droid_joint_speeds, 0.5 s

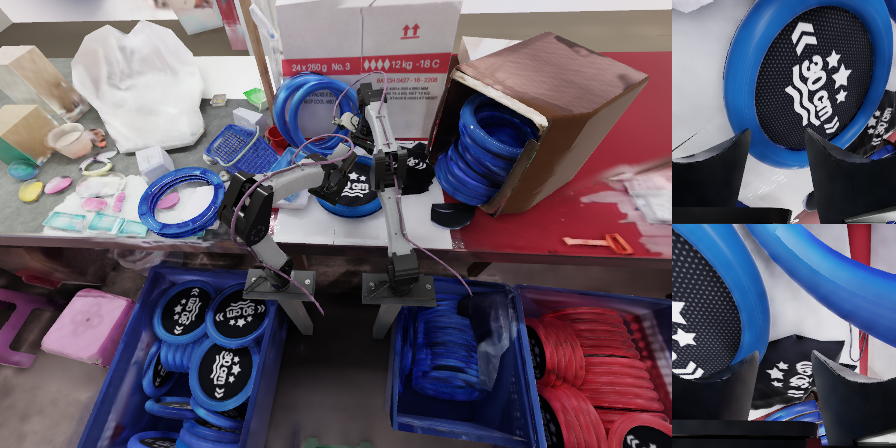R joints 12 156 166 -84 -2 -58, 534 -104 83, 26 8 -96, 91 -34 22, 55. L joints -36 85 59 -42 -23 -97, 294 19 98, 51 12 -85, 79 -45 41, 57. Camera -299 -40 866, 52 6 -85, 5 -100 -4

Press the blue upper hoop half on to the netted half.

[0.01, 0.00, -0.01, 0.01, 0.01, 0.00, 0.35, 0.00, 0.00, 0.00, 0.00, 0.00, -0.01, 0.35]
